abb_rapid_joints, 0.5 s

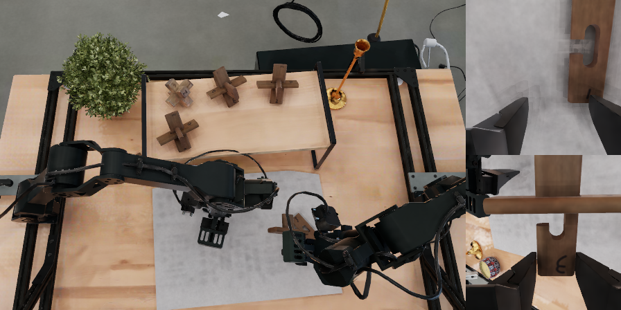R joints 27 85 57 -28 16 113, -120 -103 134, 3 60 -80, -1 -80 -60, 28. L joints 0 127 96 -61 0 -167, -13 45 27, 0 3 -100, 97 -23 -1, 45. Camera -201 26 926, 35 -2 -94, -2 -100 1
T_ROB_R: MoveAbsJ [27.2,85.2,57.2,-27.6,16.4,112.8], vmax, fine, tool0;
T_ROB_R: g_MoveTo 28.0;
T_ROB_L: MoveAbsJ [-0.3,126.6,96.1,-60.9,-0.2,-167.4], vmax, fine, tool0;
T_ROB_L: g_MoveTo 45.0;

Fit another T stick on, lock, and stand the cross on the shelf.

T_ROB_R: g_MoveTo 0.0;
T_ROB_L: MoveAbsJ [1.8,125.8,94.4,-59.6,-0.3,-165.1], vmax, fine, tool0;
T_ROB_L: g_MoveTo 45.4;
